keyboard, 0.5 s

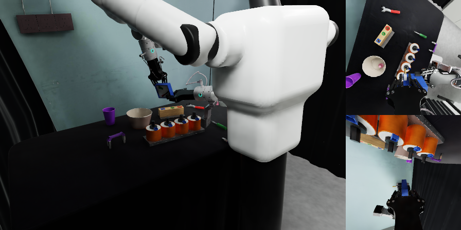R -15 316 975, -79 21 58, -54 23 -81, 21. L -54 295 1020, 27 96 9, 80 -17 -57, 25. Camera 525, 0 39 92, 100 1 0

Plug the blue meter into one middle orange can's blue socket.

R> x21 L> a16 r54 s8 i3 e2 z2
